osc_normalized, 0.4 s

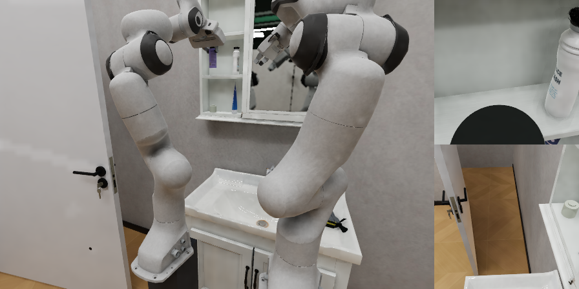R 448 25 686, 2 70 -71, 100 -3 0, 66. L 540 303 767, 75 -11 -66, -17 -99 -2, 40. Camera -506 -207 567, 88 40 -26, 42 -91 0

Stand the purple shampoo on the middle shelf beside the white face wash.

[0.000, 0.000, 0.000, 0.000, 0.000, 0.000, -0.69, 0.301, -0.037, -0.033, -0.003, 0.002, -0.005, 0.08]
